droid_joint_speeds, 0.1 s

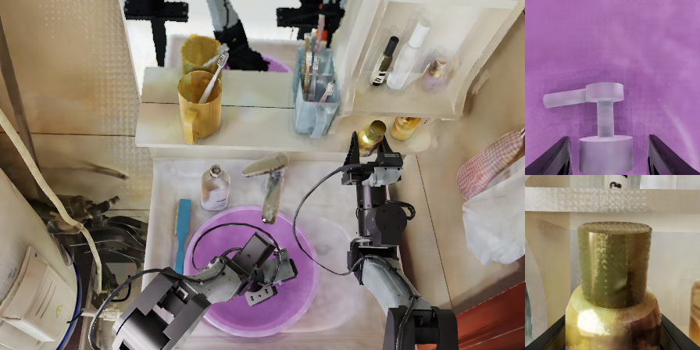R joints -2 100 54 65 -3 0, 506 -260 323, 94 2 34, 1 -100 3, 51. L joints -41 127 72 -9 14 27, 329 -90 -55, 16 -46 -87, -94 -33 1, 48. Camera -8 28 1058, 50 -9 -86, -3 -100 9

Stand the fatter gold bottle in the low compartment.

[-0.01, -0.01, 0.29, -0.56, -0.03, 0.02, 0.60, 0.00, 0.00, 0.00, 0.01, 0.00, 0.00, 0.50]
